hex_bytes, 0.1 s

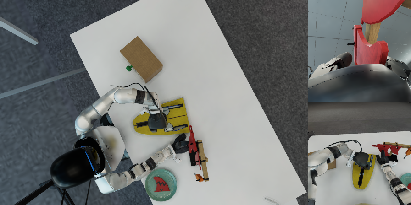R 182 935 -157, 33 -87 36, 92 38 9, 24, tips -23 65 121, -23 104 122, -53 48 55. L 13 981 -58, -1 100 -1, -17 -1 -99, 16, tips 23 70 120, 27 103 117, 58 47 55. Camera 1049, 0 100 4, 100 0 0

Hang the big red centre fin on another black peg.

7FF7FF81180B8007FBAD2800800800800800800800800800800800800800800800FFF800800800800800800800800800
